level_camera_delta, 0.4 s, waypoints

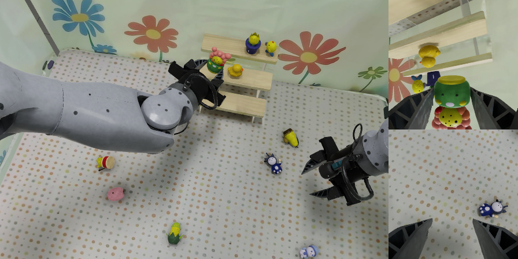R 258 709 210, -43 90 -3, -26 -9 96, 45. L 49 635 478, 49 35 80, -81 -16 57, 40. Camera 819, 0 90 43, 100 0 0

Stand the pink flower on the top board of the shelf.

R545537394487510515499 L538500569515483472481
